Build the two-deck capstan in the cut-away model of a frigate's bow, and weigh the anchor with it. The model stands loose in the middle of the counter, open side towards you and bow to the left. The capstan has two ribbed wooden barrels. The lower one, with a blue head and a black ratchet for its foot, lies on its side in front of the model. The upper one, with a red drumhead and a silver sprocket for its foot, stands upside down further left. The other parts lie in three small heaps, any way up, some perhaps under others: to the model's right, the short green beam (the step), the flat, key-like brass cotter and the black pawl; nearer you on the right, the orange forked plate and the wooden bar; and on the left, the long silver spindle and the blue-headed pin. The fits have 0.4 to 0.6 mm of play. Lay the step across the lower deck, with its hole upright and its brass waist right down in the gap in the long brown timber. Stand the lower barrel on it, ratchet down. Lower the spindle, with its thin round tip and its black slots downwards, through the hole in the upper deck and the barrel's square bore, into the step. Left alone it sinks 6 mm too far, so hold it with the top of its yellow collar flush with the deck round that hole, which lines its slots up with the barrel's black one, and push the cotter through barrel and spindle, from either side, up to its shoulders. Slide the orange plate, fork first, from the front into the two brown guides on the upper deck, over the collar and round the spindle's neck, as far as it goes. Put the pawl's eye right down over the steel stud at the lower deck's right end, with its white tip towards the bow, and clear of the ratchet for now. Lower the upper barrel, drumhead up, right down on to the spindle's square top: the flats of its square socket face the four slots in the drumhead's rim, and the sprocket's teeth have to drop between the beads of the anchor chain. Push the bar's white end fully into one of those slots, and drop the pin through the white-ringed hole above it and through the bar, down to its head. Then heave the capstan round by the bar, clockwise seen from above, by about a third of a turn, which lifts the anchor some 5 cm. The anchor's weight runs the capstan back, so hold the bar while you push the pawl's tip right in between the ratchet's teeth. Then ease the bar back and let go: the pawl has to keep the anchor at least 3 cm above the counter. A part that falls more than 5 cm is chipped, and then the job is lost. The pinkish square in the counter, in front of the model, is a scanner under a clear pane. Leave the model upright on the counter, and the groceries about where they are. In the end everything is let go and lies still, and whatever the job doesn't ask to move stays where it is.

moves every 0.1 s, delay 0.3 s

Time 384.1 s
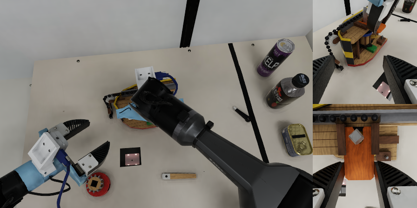C567 R496648305496596527598499518043 L462640288565541564570501429071

R499501500501500501514 L503505495499493502500
R499500499501500501512 L505510489497486504500
R499500500501500501511 L503515483493481507500
R502501497 L498516481491479509500
R506496481 L493516478488479509500
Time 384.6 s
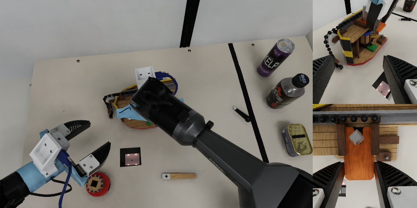C567 R495648306495596527598499518049 L463641287562543566572501431071

R508491468 L490516474488479509500
R507491472 L489511480490484506500
R517490476501504499500 L488508481490487505500
R530491480502508498500 L490505481489488505500
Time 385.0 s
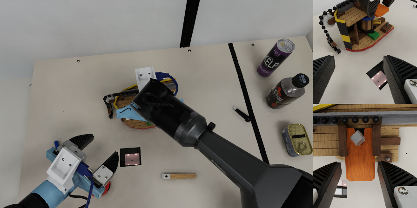C567 R496648304494596528598501518054 L465646280544555571583505445071

R533492484503509498500 L493503481490491505500
R537493489504511498510 L493503483490492506500
R541496493504512497510 L493502485489493506500
R545497495504514497506 L494502485488494506500
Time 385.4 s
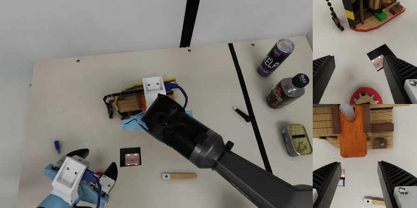C567 R501644297495595530599501513054 L462651272529567568590505457071

R534498499503511498500 L496502489491496504500
R535500501504512498507 L496504490490496504500
R538502502504512497507 L496504490489496504500
R545503503505515497500 L496503489487495505500
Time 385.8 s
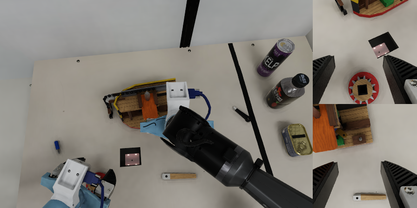C567 R513642295501594535600499501064 L460652267520576562593505463071

R533502503504511498500 L496502492490497504500
R533504505504511498506 L496503492490496503500
R535507507504511498506 L496503492488496503500
R542509508505514498500 L496503491486495503500
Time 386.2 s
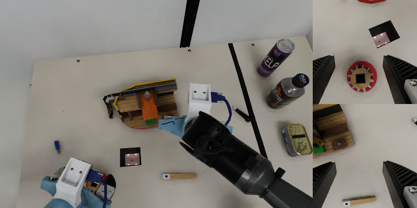C567 R525643295508592538599497487070 L459654264515584553594505467071

R532506506504510498500 L497502493490497502500
R531508508504510498506 L497502492489497502500
R533511511504511498506 L497502492488497501500
R539515513505513498500 L497502491486496501500
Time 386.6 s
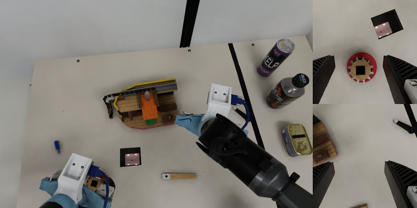C567 R536645297514590540596497474076 L458655261510590542595503470071

R529510509504509498500 L498502492489497501500
R528512510504509498505 L499500495494499500500
R530514513504510498505 L499499498
R536519515504512498500
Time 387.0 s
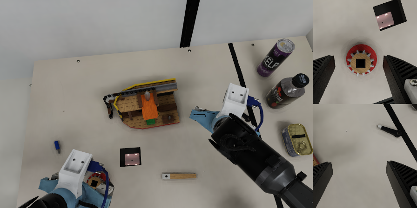C567 R547649300520588542592497462081 L457656259508595531597501474071

R527516511502508498500 L500498499
R526519512502508498506 L501498499
R528521514502509497506 L501498499
R531524515502511497500 L500498500
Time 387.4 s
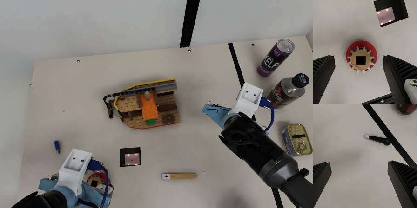C567 R556653305526586544588499452085 L457657258507596528597500475071

R525519511501508498500
R520517510501506498504
R518516509501505498500
R516516509501505498500
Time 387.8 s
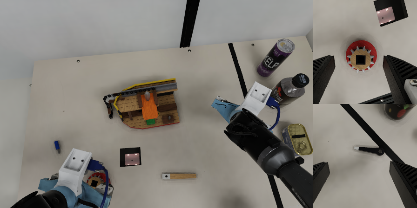C567 R565659309532584544582499443091 L457656258507596527597500475071

R515514507500505498500
R512512505500504498500
R511511503499503498500
R509509503499503498500
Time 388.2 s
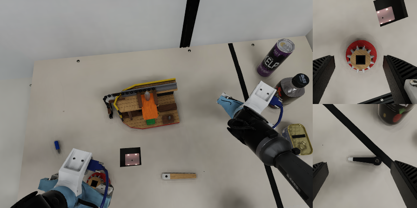C567 R570663313535583544579500438094 L457656258507596527597500475071

R509509502499503499500
R509509503499503499500
R509508503
R506506502
